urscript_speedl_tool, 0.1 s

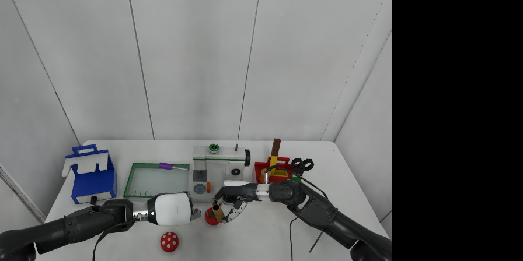R 69 717 383, -63 38 -68, -68 15 72, 25, tips -59 129 173, -54 178 166, -41 122 106, -59 127 97, -85 124 93. L -28 705 396, 33 75 57, 94 -27 -20, 33, tips -5 125 186, -6 178 181, 5 124 115, 24 130 113, 45 130 116. Camera 828, -1 67 74, 100 1 0

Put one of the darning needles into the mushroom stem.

speedl(in_tool([-0.106, -0.071, -0.044, -0.01, 0.02, -0.02]), a=5) # right
rq_move(255) # right
set_thumb([0.000, 0.000, 0.000]) # right
set_index([0.000, 0.000, 0.000]) # right
set_middle([0.000, 0.000, 0.000]) # right
set_ring([0.000, 0.000, 0.000]) # right
set_little([0.000, 0.000, 0.000]) # right
speedl(in_tool([-0.010, 0.039, 0.054, 0.16, -0.29, -0.26]), a=5) # left
rq_move(176) # left
set_thumb([0.000, 0.000, 0.000]) # left
set_index([0.000, 0.000, 0.000]) # left
set_middle([0.000, 0.000, 0.000]) # left
set_ring([0.000, 0.000, 0.000]) # left
set_little([0.000, 0.000, 0.000]) # left
